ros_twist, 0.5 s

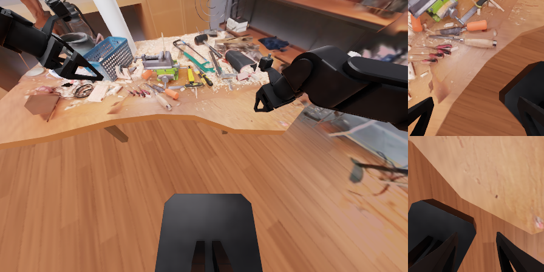R 508 -169 163, 28 14 -95, 44 -90 0, 45. L 568 364 254, 40 -35 -85, -66 -75 0, 99. Base. Camera 216 26 465, 51 0 -86, 0 -100 0

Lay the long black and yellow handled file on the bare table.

right_twist: {linear: {x: 0.000, y: 0.000, z: 0.000}, angular: {x: 0.00, y: 0.00, z: 0.00}}
right_gripper: {position: 0.045}
left_twist: {linear: {x: 0.000, y: 0.000, z: 0.000}, angular: {x: 0.00, y: 0.00, z: 0.00}}
left_gripper: {position: 0.099}
cmd_vel: {linear: {x: 0.049, y: 0.010}, angular: {z: -0.013}}
